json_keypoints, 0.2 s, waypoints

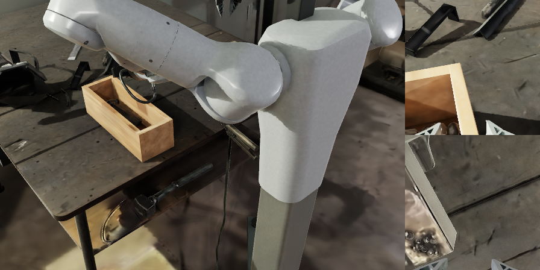R 471 -213 588, 16 -7 -98, 42 91 1, 23. L 484 139 503, 83 -12 -54, -18 -98 -6, 24. Camera -446 660 1107, 60 -51 -62, -65 -76 0
{"right": {"points": [451.4, -205.0, 706.1, 461.8, -232.8, 587.8, 479.9, -193.7, 588.1]}, "left": {"points": [384.2, 153.3, 568.0, 480.0, 117.3, 501.6, 488.0, 160.4, 504.4]}}

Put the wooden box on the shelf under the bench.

{"right": {"points": [451.3, -205.1, 706.0, 461.9, -232.7, 587.7, 479.8, -194.0, 588.0]}, "left": {"points": [379.1, 139.6, 557.5, 473.0, 110.8, 485.2, 476.9, 154.0, 486.1]}}
